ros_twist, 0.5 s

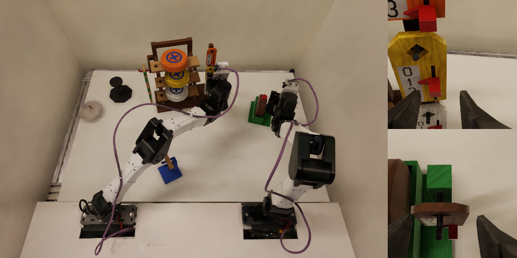R 454 -389 122, 88 -24 -41, -26 -97 1, 51. L 551 -105 190, 100 8 -3, 8 -100 0, 32. Camera -166 -8 964, 50 -1 -86, 0 -100 1

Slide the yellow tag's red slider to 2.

right_twist: {linear: {x: 0.000, y: 0.000, z: 0.000}, angular: {x: 0.00, y: 0.00, z: 0.00}}
right_gripper: {position: 0.050}
left_twist: {linear: {x: 0.000, y: 0.001, z: 0.000}, angular: {x: 0.00, y: 0.00, z: 0.00}}
left_gripper: {position: 0.031}
